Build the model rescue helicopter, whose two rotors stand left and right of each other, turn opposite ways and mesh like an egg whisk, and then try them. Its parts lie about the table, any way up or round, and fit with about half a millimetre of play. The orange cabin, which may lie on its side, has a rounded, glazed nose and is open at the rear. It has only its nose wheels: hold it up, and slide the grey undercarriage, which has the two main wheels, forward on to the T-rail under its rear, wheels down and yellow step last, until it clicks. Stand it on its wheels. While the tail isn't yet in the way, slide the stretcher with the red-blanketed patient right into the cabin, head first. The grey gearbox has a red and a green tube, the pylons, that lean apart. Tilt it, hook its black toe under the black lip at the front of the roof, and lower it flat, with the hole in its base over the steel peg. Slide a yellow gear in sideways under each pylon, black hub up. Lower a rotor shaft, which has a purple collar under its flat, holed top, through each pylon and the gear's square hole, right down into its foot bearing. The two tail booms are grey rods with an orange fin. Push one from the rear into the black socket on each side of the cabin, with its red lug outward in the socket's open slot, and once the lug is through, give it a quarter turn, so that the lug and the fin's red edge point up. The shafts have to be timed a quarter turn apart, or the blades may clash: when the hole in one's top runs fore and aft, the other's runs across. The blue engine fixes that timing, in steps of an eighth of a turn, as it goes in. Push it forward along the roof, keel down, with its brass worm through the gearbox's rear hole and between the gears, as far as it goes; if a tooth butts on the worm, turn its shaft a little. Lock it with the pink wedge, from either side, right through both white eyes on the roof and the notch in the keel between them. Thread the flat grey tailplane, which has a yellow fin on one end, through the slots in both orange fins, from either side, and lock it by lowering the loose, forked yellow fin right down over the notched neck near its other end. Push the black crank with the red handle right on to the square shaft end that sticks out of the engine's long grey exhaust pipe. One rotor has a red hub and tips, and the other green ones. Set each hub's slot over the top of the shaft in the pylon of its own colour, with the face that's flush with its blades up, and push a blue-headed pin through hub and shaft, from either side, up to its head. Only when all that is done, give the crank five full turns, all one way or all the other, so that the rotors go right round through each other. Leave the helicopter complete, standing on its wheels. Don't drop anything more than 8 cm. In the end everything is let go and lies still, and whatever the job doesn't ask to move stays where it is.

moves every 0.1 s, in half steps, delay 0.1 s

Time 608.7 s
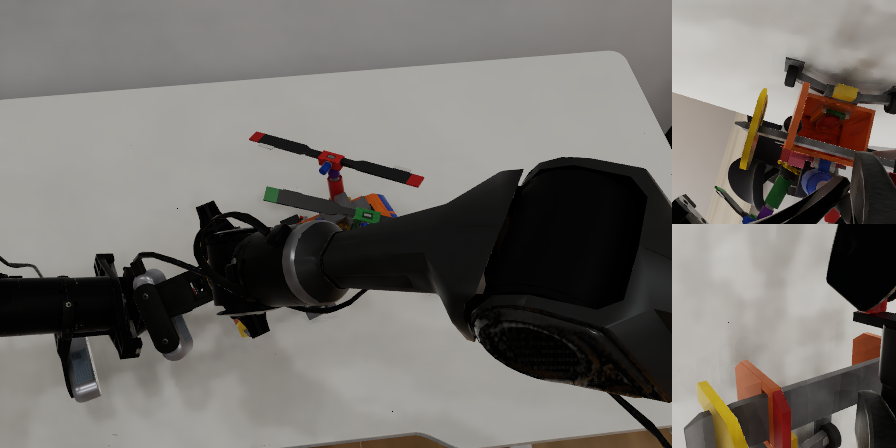C559 R470660326474586544466450579013 L458663315584547526458529586011

L507488491
L507486491
L507486493
L505484494
L504484496
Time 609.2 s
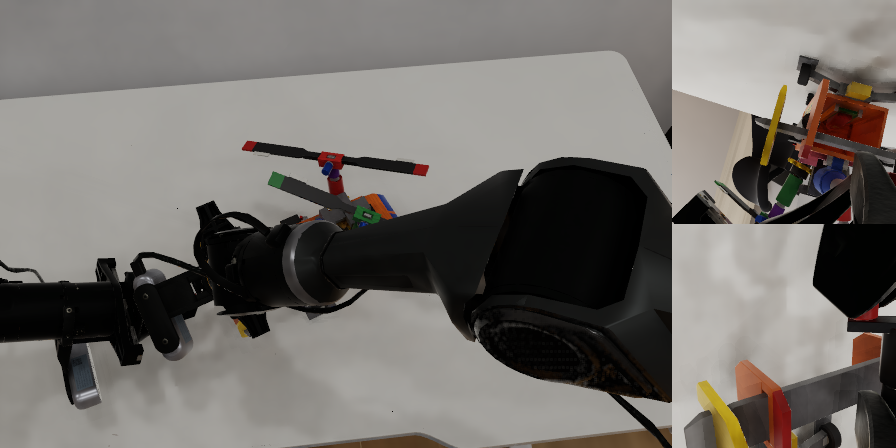C559 R470660326474586544466450579013 L459661313584547525458529586011

L504482496
L502482500
L502482500
L500484504
L500482504
